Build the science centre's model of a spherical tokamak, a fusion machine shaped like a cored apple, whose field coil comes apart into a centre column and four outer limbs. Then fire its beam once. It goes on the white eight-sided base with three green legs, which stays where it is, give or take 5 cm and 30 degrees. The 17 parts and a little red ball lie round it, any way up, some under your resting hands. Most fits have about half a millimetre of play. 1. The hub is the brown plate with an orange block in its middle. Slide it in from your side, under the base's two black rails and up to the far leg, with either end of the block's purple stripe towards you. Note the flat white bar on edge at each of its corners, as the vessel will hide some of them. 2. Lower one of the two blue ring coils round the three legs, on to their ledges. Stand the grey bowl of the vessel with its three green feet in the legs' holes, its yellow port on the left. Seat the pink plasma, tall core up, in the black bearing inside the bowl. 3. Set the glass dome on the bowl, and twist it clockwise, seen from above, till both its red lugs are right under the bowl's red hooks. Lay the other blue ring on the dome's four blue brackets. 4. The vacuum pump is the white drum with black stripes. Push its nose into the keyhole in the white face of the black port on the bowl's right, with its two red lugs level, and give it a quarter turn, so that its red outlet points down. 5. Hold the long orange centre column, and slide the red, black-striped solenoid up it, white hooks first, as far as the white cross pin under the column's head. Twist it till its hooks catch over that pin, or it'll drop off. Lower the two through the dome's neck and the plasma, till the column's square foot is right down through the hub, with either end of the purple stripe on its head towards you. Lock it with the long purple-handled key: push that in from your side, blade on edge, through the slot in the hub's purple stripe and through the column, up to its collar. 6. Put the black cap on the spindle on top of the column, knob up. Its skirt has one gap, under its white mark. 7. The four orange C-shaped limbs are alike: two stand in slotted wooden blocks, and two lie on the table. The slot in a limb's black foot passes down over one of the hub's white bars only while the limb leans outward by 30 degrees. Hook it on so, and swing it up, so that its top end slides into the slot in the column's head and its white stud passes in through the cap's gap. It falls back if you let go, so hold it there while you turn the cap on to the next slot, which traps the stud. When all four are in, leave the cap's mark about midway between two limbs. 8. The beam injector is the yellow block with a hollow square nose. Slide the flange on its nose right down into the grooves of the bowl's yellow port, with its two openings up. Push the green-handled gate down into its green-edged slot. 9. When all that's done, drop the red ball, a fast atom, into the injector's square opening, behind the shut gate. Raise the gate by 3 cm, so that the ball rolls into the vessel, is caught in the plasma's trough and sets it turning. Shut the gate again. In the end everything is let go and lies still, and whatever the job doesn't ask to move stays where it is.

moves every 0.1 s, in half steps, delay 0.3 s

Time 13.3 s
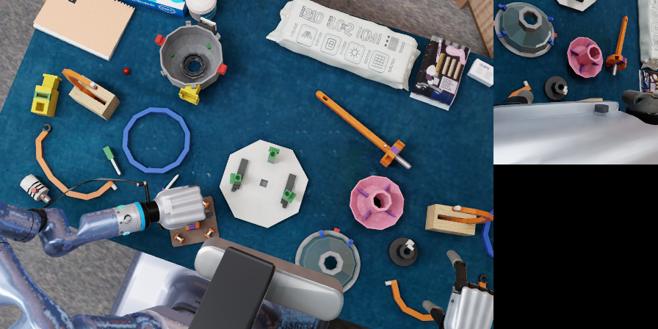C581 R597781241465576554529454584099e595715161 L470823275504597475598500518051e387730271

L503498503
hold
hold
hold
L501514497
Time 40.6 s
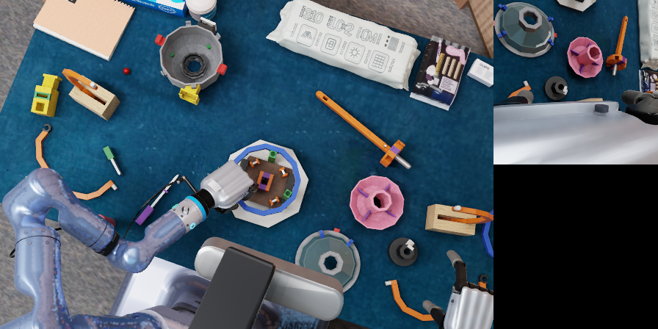C581 R597781241465576554529454584099e595715161 L500821283533586462574501567014e413745279

L486460520
L474458547503494501500
L462464570504490505500
L452468590507486508500
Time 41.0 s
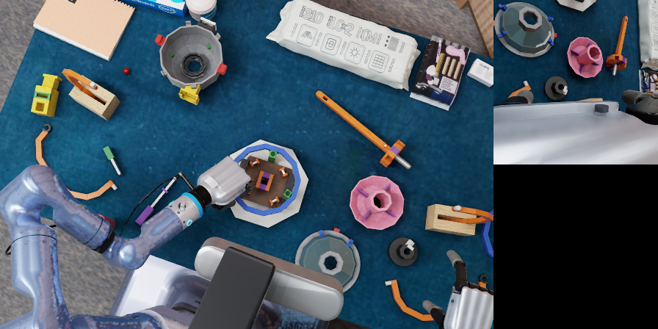C581 R597781241465576554529454584099e595715161 L498817286533586462574502568014e411741280

L455472591507486508500
L453474596507484508500
L453474596509484508500
L453476596509484508500
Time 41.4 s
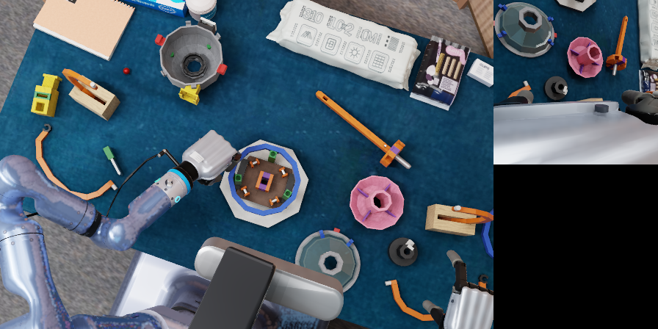C581 R597781241465576554529454584099e595715161 L489810300532589467568503573014e407729282

L451478597507484508500
L450482601510484509500
L450486601510484509500
L449506598507484508500
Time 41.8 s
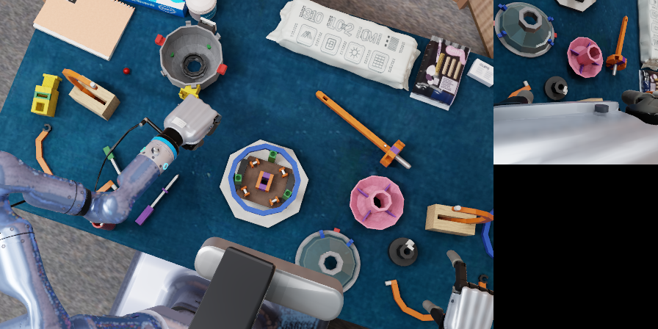C581 R597781241465576554529454584099e595715161 L478805322530592476557503582014e405719282

L447522598508484510500
L450538583506486511500
L457542572505488509500
L468534549504492505500
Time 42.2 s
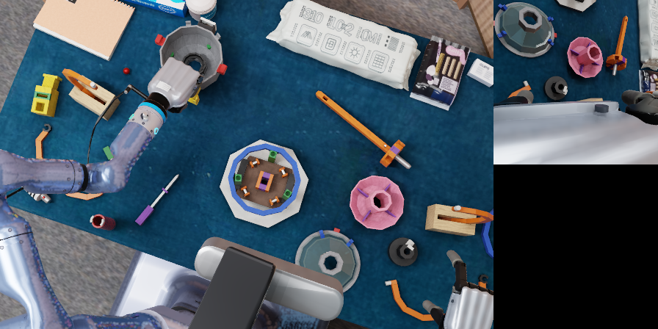C581 R597781241465576554529454584099e595715161 L470804340527595484549501587014e406717282

L477522531501494504500
L486512513
L493506504
L496504499
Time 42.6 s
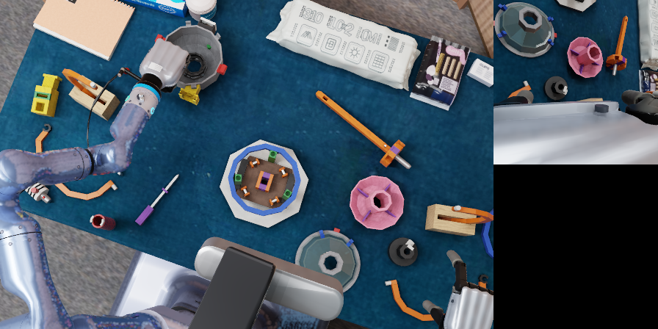C581 R597781241465576554529454584099e595715161 L463811353525596489542500591014e408722283

L496504499
L496504499
L496504499
L496502499
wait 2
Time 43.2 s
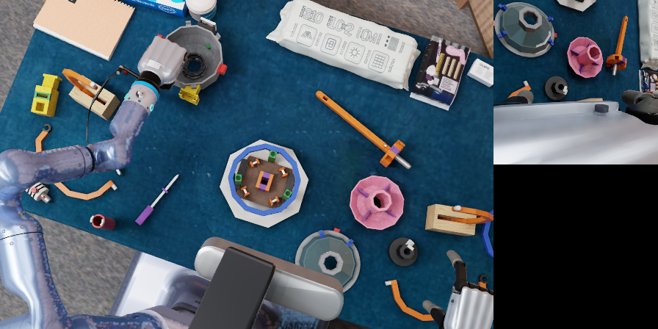C581 R597781241465576554529454584099e595715161 L462812354524596489541500591014e409723283

hold
L504514499501500502506
L506524498501500502506
L507526496
L503518501
L501516502
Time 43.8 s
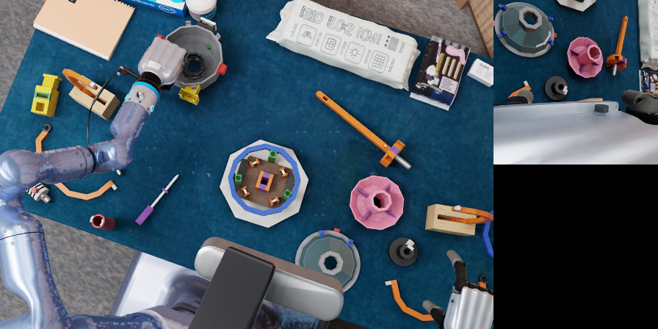C581 R597781241465576554529454584099e595715161 L462814353523597489541501591016e410724283

L499510503
L498508501
L500510500
L502514499
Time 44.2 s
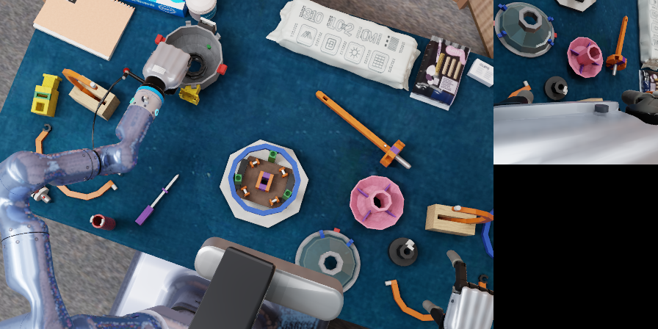C581 R597781241465576554529454584099e595715161 L464818353523597489542501591016e411728283

L503512501
L499506503
hold
hold
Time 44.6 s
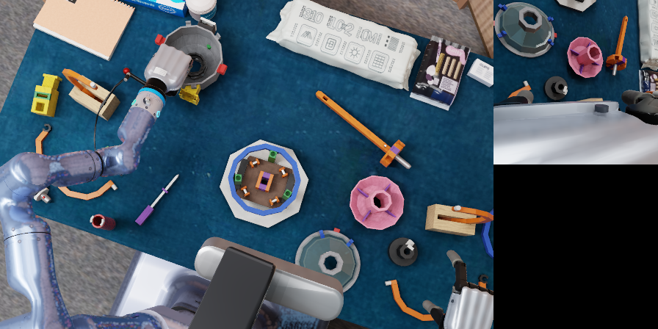C581 R597781241465576554529454584099e595715161 L464820353523597489542501591016e412730283

hold
hold
L500500500502500499480
L500500500500500500480
hold
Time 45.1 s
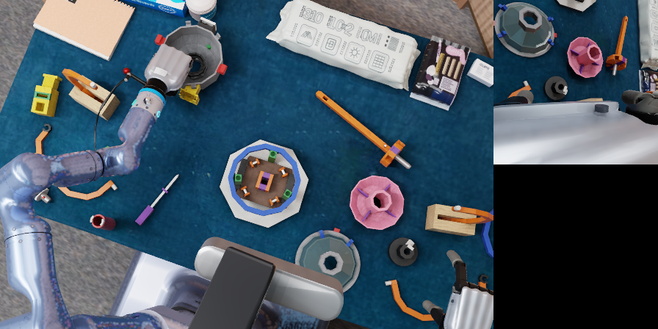C581 R597781241465576554529454584099e595715161 L464820353523597489541500591016e412731283

hold
hold
hold
L500492500
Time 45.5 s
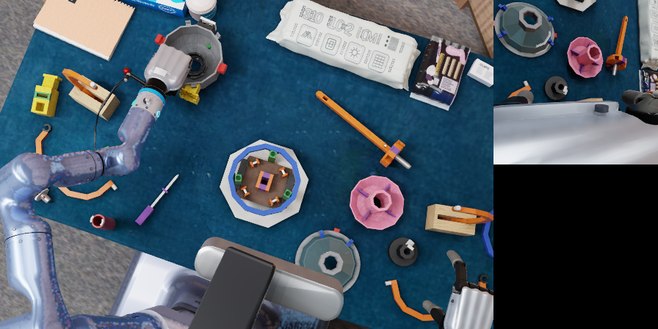C581 R597781241465576554529454584099e595715161 L464820353523597489541500591003e412731283

L500486500
L505466490502506499500
L508450480502510499500
L517444446502528499500
L530446414499544498500
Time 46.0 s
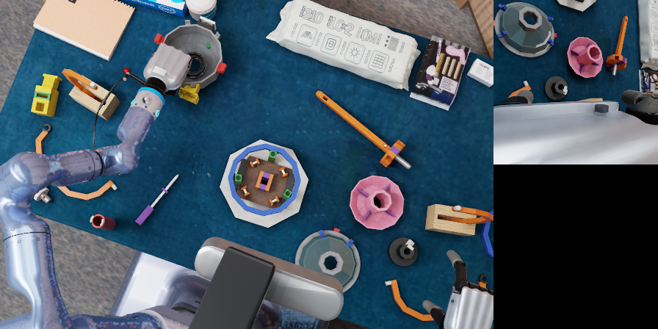C581 R597781241465576554529454584099e595715161 L464818352523597489542501591003e411728283

L532454396496548499500
L535450397497548499500
L537450405499550498500
L537454411499550498500
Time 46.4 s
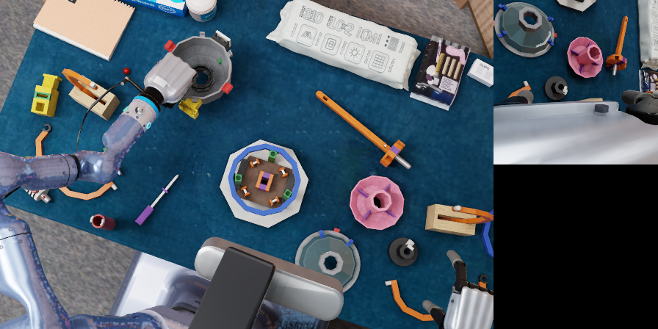C581 R597781241465576554529454584099e595715161 L467808340519597485562500578003e402718281

L538460426499548498500
L539466440499544498500
L521478474502526499500
L526482483506528500500
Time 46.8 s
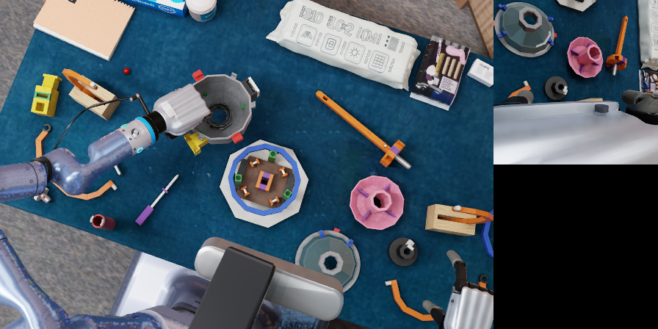C581 R597781241465576554529454584099e595715161 L474799320512597477586501550003e392712275

L540482468504542501500
L549492464504552501500
L546500474504552501500
L547502478504550501500
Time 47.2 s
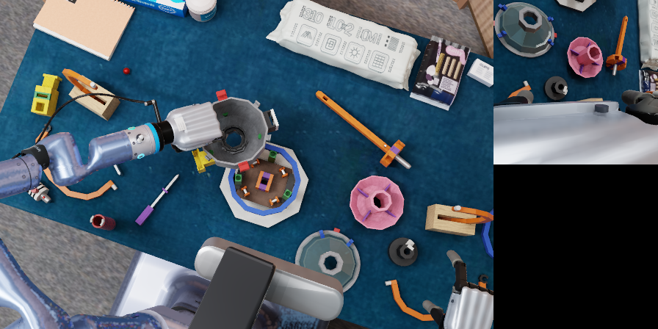C581 R597781241465576554529454584099e595715161 L481795311507596473596500527003e392711275

L552500478504550499500
L547504484504544499500
L539508489504536499500
L520512497502518499500
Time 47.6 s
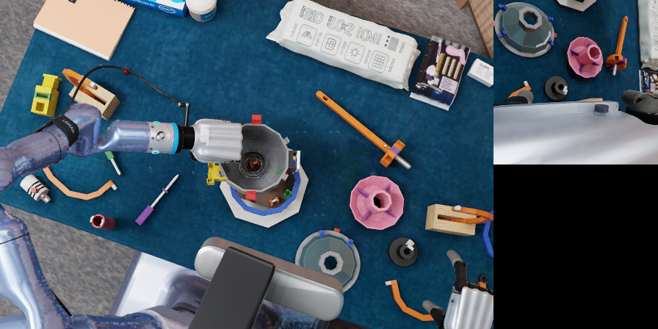C581 R597781241465576554529454584099e595715161 L491795303497596473600501490003e408707282

L507514502502506499500
L501508502
hold
hold
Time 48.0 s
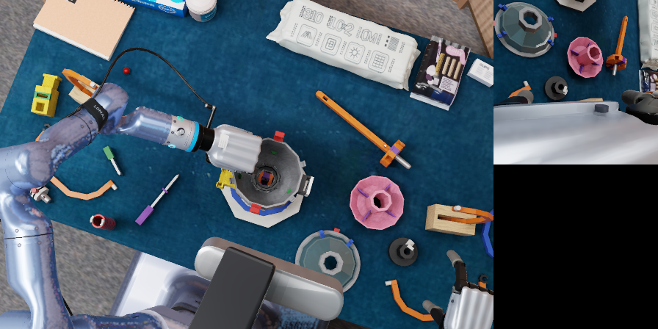C581 R597781241465576554529454584099e595715161 L497797301492597476596501471003e419712285

hold
L499506498
L497512499
L497510499
L500510500
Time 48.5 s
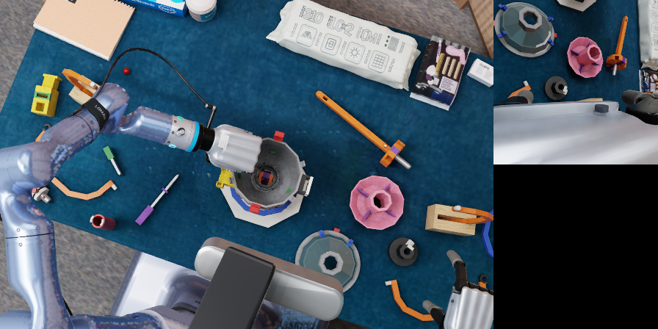C581 R597781241465576554529454584099e595715161 L497798301492597476595501470003e419713285

L500512500
L500508500
L498508501
L499512498
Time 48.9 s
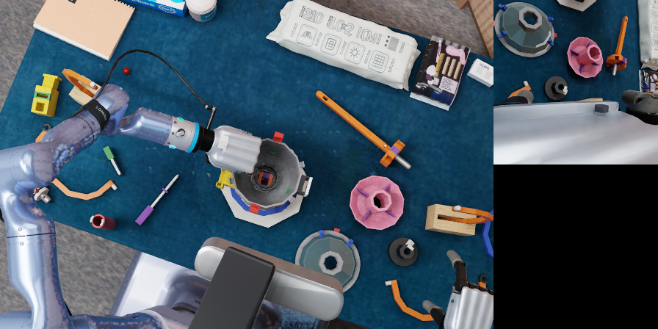C581 R597781241465576554529454584099e595715161 L497801301492597476595501470003e420715285

L499512498
L499508498
L499504498
hold
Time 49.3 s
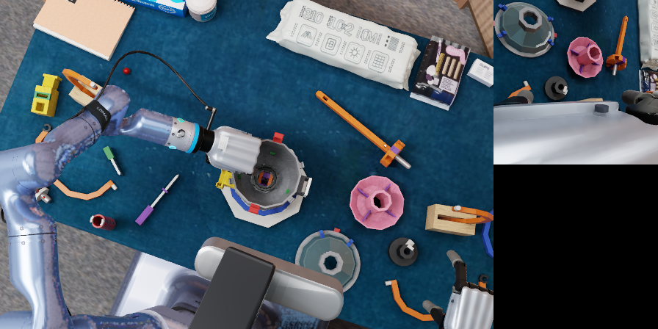C581 R597781241465576554529454584099e595715161 L497802301492597476595500470003e420716285

hold
R494506508499496503463 L499502498500502500520
R486512515498492505463 L499502498500502500520
R471530533491480510489 L500494500500500500511
R459548548483472512500 L501486504
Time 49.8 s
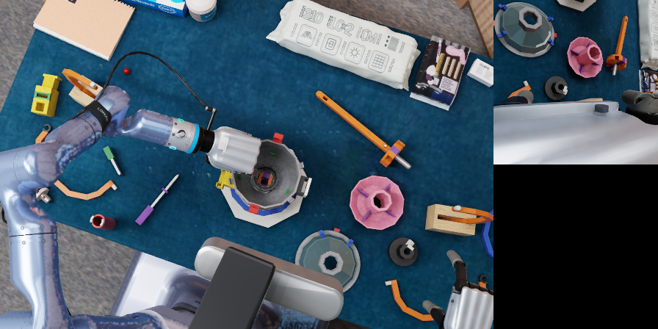C581 R597781241464576554529454584088e595715162 L497803301492597476595501470004e420717285

R452566558476466510500 L503466509
R448580564472464510500 L504452511
R454586569468466505500 L467448509499484492500
R461586572466468501500 L428454505495468485500
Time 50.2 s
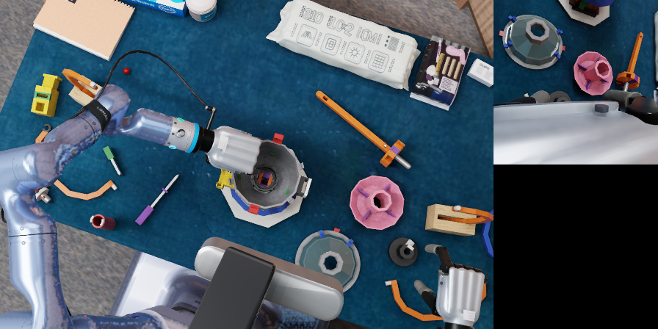C581 R590788249451577541519463591062e597716169 L497801302492597476595501470014e419715285

R478578584468472494500 L406462496490460482500
R491570592468476488500 L410462490488460479500
R504542592478484486500 L408462491488458479500
R515520588489490485500 L408460495491458480500
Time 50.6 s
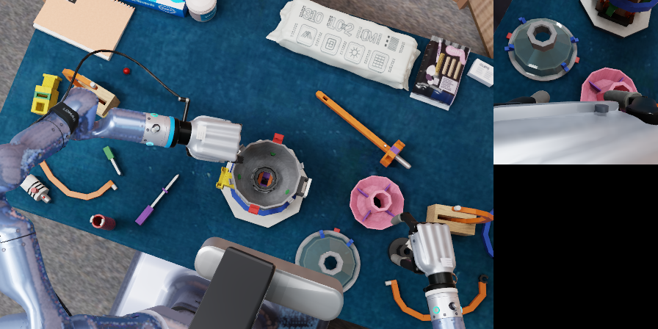C581 R582806264442580510498486599062e598718187 L487792305502597475599494485014e407708281

R514508561496496489500 L410458495490458478500
R508504537499498492500 L410458495492458477500
R505504515 L408458497493458479500
R502500506 L409458499493458479500
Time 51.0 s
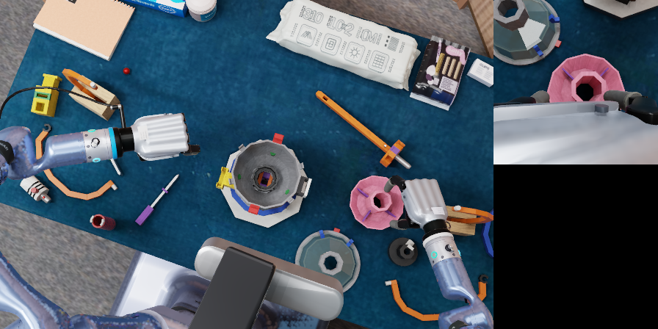C581 R583813283449586494487499599062e594720204 L464784304527593473595479521014e385703267

L408458502495458479500
L405460501495458479500
L403462501493458479500
L403464499493458479500
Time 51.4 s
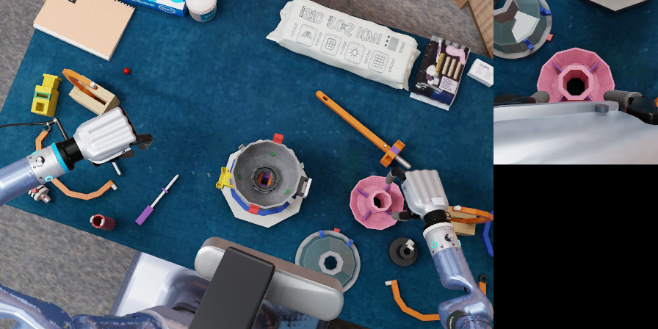C581 R584813285451587494487500599062e593720206 L446777305545587479583469547014e375701256

L403464499494458481500
L403464499494458481500
L413468500494462483500
L423472499495466485500
